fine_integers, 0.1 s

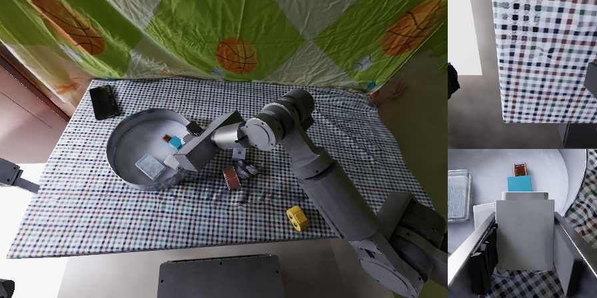R 531 99 113, 40 45 -80, 72 -69 -3, 31. L 412 535 104, -2 1 -100, 1 -100 -1, 96. Camera 265 51 580, 46 -9 -88, -6 -100 7
53107,9895,11335,-25288,-10676,-8297,3116,41216,53531,10365,-31309,-173,274,9593

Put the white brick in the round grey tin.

50640,15798,13500,-24318,-11845,-8889,2776,41216,53531,10365,-31309,-173,274,9588
